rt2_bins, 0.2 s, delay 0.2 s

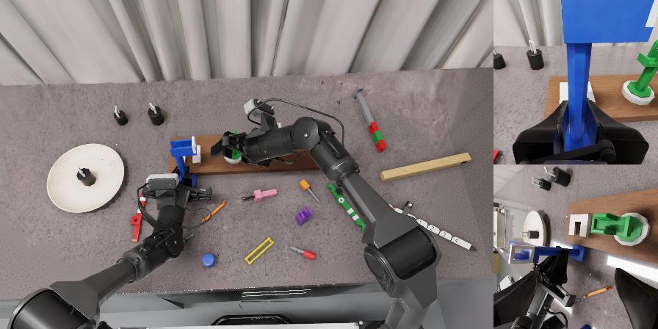R 389 36 143, 19 72 -67, 13 -70 -71, 90. L 382 159 66, 93 -7 -37, -6 -100 3, 18. Camera 2 9 852, 45 -1 -89, -3 -100 0

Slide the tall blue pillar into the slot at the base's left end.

0 128 128 128 128 128 128 24 127 128 124 128 131 128 255
